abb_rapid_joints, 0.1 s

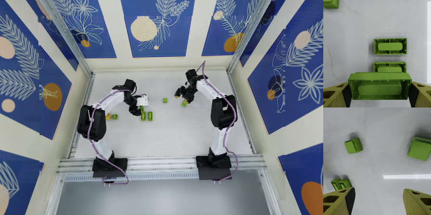R joints 16 113 91 -54 -21 38, 398 -135 105, 11 41 -91, -32 -85 -42, 54. L joints -19 103 75 -50 22 71, 336 126 98, 7 -41 -91, -100 1 -9, 63. Camera -167 -5 965, 51 0 -86, -2 -100 -1
T_ROB_R: MoveAbsJ [15.6,112.8,91.0,-54.4,-21.1,37.7], vmax, fine, tool0;
T_ROB_R: g_MoveTo 53.9;
T_ROB_L: MoveAbsJ [-18.9,102.7,75.4,-49.8,21.7,70.7], vmax, fine, tool0;
T_ROB_L: g_MoveTo 62.7;

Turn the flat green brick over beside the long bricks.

T_ROB_R: MoveAbsJ [16.7,120.5,99.8,-64.2,-9.9,41.5], vmax, fine, tool0;
T_ROB_R: g_MoveTo 54.0;
T_ROB_L: MoveAbsJ [-20.7,106.0,77.7,-57.8,10.4,69.8], vmax, fine, tool0;
T_ROB_L: g_MoveTo 21.3;
